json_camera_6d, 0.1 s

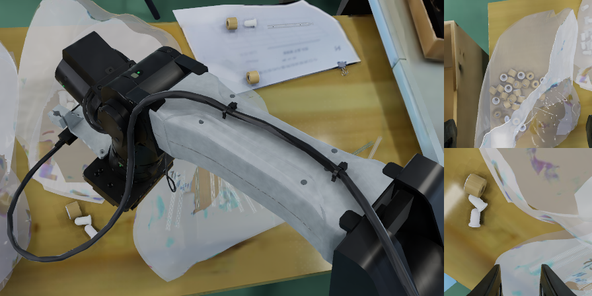R -122 49 646, -26 40 88, 57 -67 47, 29. L -383 -64 406, -19 -5 98, 98 1 19, 98. Camera 707, 18 -45 -88
{"right": {"position": [-0.122, 0.049, 0.646], "rotation": [-0.778, -0.626, 0.053, 0.572, -0.671, 0.472], "gripper": 0.029}, "left": {"position": [-0.383, -0.064, 0.406], "rotation": [0.016, -0.999, -0.051, 0.981, 0.006, 0.192], "gripper": 0.098}}

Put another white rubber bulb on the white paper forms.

{"right": {"position": [-0.160, 0.082, 0.642], "rotation": [-0.648, -0.726, 0.231, 0.734, -0.515, 0.442], "gripper": 0.029}, "left": {"position": [-0.383, -0.064, 0.405], "rotation": [0.015, -0.999, -0.052, 0.982, 0.005, 0.190], "gripper": 0.098}}
